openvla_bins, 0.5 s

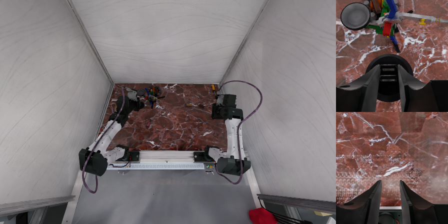R 323 26 846, -1 -7 100, 100 0 1, 25. L -213 -69 894, 33 -55 77, 94 30 -19, 23. Camera 964, 1 -51 -86

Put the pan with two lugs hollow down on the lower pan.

128 128 128 128 128 128 73 111 93 150 129 131 134 0
